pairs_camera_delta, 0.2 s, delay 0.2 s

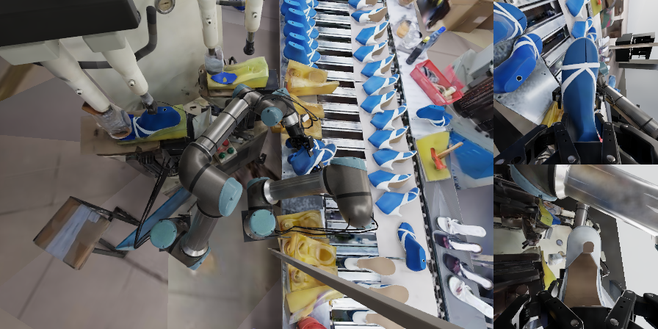R 315 -14 1124, -63 -65 -43, 49 10 -87, 88. L 282 -50 1099, 47 80 37, 51 10 -86, 51. Camera 1347, 5 -28 -96

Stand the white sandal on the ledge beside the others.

R: position x=+51 y=+54 z=+36 rotation rx=-0.5 ry=+0.2 rz=-0.1 grip=-1 | L: position x=+3 y=+4 z=+4 rotation rx=+2.1 ry=+0.1 rz=+1.8 grip=-40
